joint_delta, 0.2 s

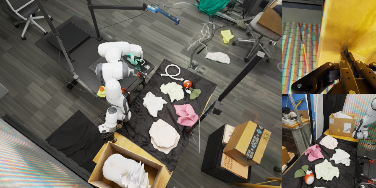R joints -42 52 -6 -119 17 206 10, 406 -536 -5, 26 -54 -80, 94 32 9, 9. Camera 800 -582 1508, -30 34 -89, 75 67 0

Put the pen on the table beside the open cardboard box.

R500500500500500499500528
